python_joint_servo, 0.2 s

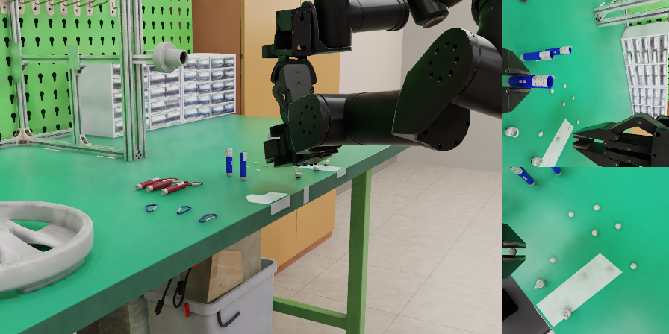R joints -57 -27 82 -97 -153 -17 -86, 424 -46 103, -1 1 -100, -63 -78 0, 7. L joints 17 28 -25 -109 15 13 -8, 407 71 61, 73 -59 -35, -63 -78 0, 13. Camera -173 1087 297, 51 -83 -22, -85 -53 0
right.servo_j([-0.994, -0.478, 1.424, -1.685, -2.666, -0.292, -1.498])
right.gripper.move(0.007)
left.servo_j([0.293, 0.489, -0.428, -1.905, 0.255, 0.219, -0.148])
left.gripper.move(0.013)

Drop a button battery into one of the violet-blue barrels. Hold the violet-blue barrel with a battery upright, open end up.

right.servo_j([-1.056, -0.418, 1.471, -1.692, -2.691, -0.370, -1.511])
right.gripper.move(0.000)
left.servo_j([0.296, 0.489, -0.427, -1.905, 0.257, 0.214, -0.149])
left.gripper.move(0.000)
